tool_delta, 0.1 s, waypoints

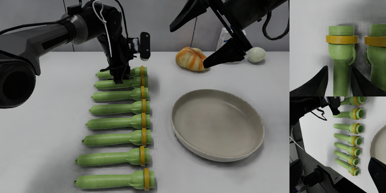R 95 222 382, -73 69 1, 69 73 -1, 99. L -52 408 541, 14 92 37, 4 37 -93, 30. Camera 429, 1 68 73, 100 -1 0

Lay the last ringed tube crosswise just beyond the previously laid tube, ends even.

R500500500499500500501 L503502478499500500502
